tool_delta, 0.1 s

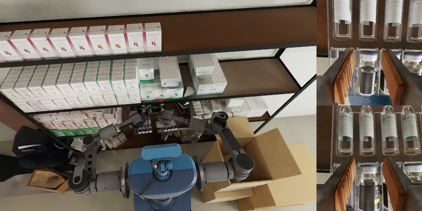R 35 1214 635, -2 91 42, 99 -4 13, 25. L -170 1214 618, 1 98 20, 99 -4 15, 24. Camera 1278, -1 83 56, 100 1 0

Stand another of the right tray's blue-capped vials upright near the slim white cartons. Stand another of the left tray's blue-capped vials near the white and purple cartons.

R496499508501496499498 L498499509499498502499
